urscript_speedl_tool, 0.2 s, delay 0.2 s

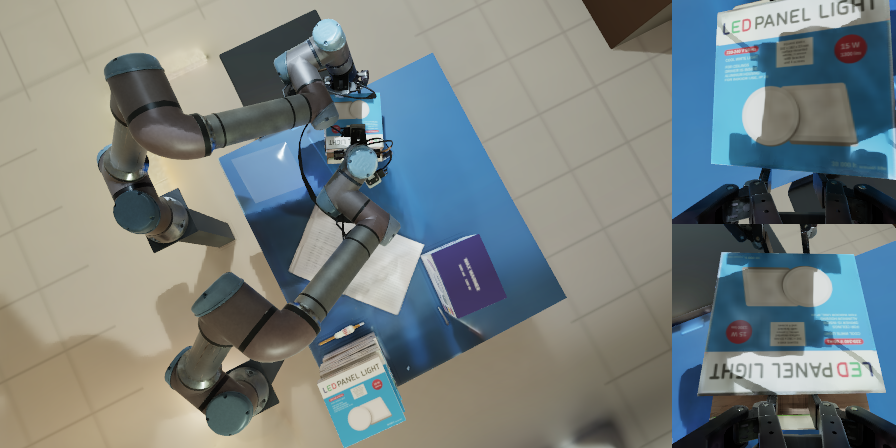R 62 1318 352, -1 94 33, 100 0 4, 34. L 49 1314 547, 22 97 -6, -97 22 -6, 45. Camera 1420, 0 100 10, 100 0 0

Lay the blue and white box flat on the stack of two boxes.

speedl(in_tool([-0.004, 0.002, -0.003, 0.00, 0.00, 0.00]), a=5) # right
rq_move(156) # right
speedl(in_tool([0.000, -0.002, 0.001, 0.00, 0.00, 0.00]), a=5) # left
rq_move(125) # left
